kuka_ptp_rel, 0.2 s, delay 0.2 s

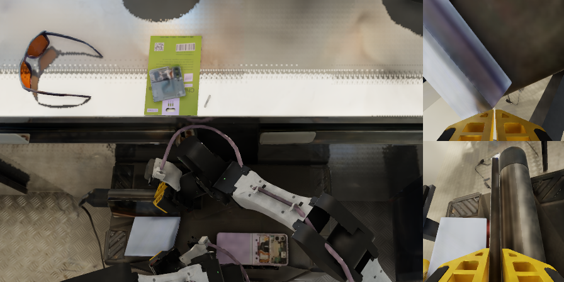R joints 54 132 94 -9 -41 -8, 249 210 70, -22 81 -54, 93 -1 -38, 8. L joints -74 97 41 -65 -28 -28, 112 210 23, 33 56 -76, -69 -40 -60, 0. Camera 32 11 1111, 33 7 -94, 2 -100 -7

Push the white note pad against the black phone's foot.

R: PTP_REL {A1 -0.27, A2 0.33, A3 1.02, A4 -0.90, A5 -0.18, A6 -0.26}
R: GRIP(0.0)
L: PTP_REL {A1 0.25, A2 0.00, A3 -0.06, A4 0.20, A5 -0.32, A6 -0.41}
